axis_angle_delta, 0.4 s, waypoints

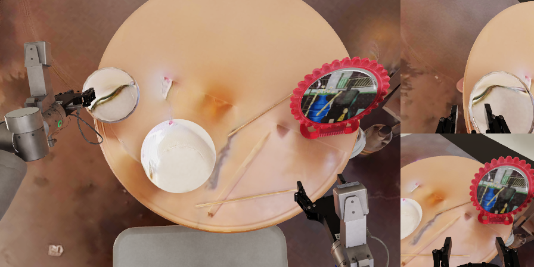R 259 -235 224, 80 11 -59, 14 -99 0, 70. L 498 250 91, 54 -20 -82, -2 -97 23, 42. Camera 147 -3 1199, 22 -1 -98, -4 -100 0

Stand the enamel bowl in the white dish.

left position: 0.1 -0.4 -2.1; rotation: 0.27 0.96 -0.09 0.1; gripper: 3.2
